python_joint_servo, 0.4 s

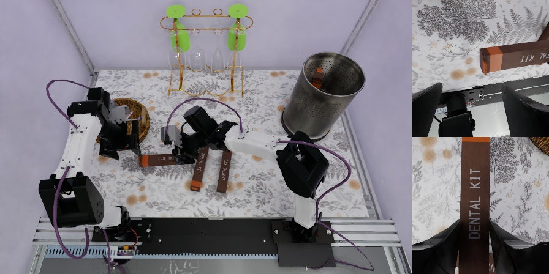R joints 52 109 78 -15 -34 -30, 232 124 107, -9 79 -61, 99 11 -1, 35. L joints 6 81 72 -74 15 2, 223 286 150, 15 -23 -96, 4 -97 24, 79. Camera -171 14 943, 50 1 -86, 1 -100 -1
right.servo_j([0.907, 1.909, 1.367, -0.269, -0.595, -0.523])
right.gripper.move(0.035)
left.servo_j([0.105, 1.410, 1.249, -1.297, 0.266, 0.042])
left.gripper.move(0.079)

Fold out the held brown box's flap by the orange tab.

right.gripper.move(0.024)
left.servo_j([0.088, 1.495, 1.229, -1.263, 0.255, 0.071])
left.gripper.move(0.080)
